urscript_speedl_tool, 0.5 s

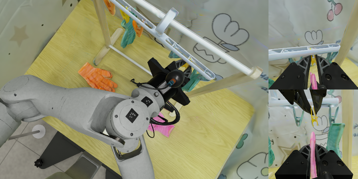R 128 574 113, 60 -2 80, 79 13 -59, 5. L 155 479 130, 68 40 61, 65 6 -76, 14. Camera 800, 0 99 11, 100 0 0

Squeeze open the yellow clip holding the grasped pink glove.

speedl(in_tool([-0.009, -0.027, -0.114, 0.04, -0.02, 0.00]), a=5) # right
rq_move(255) # right
speedl(in_tool([0.001, 0.002, -0.002, 0.01, 0.00, 0.00]), a=5) # left
rq_move(120) # left
